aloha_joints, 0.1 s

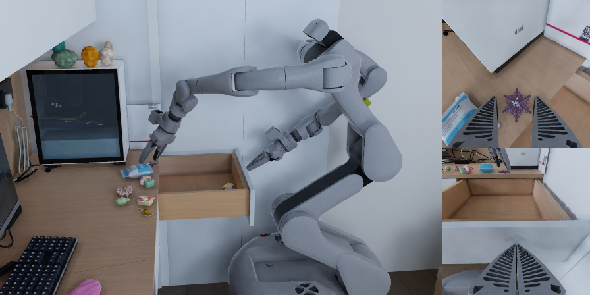R joints -132 2 3 -138 1 -1 3, 221 -243 -54, 82 0 -57, -1 -100 -1, 0. L joints -35 -7 103 -48 -103 45 19, 663 -179 31, 47 -27 -84, -68 -72 -14, 73. Camera 561 1720 768, -10 -93 -34, -99 11 0
[-0.611, -0.117, 1.805, -0.830, -1.802, 0.790, 0.326, 0.61, -2.304, 0.039, 0.048, -2.408, 0.014, -0.013, 0.060, 0.00]

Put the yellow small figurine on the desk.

[-0.613, -0.110, 1.804, -0.842, -1.806, 0.788, 0.331, 0.63, -2.304, 0.039, 0.048, -2.408, 0.014, -0.013, 0.060, 0.00]
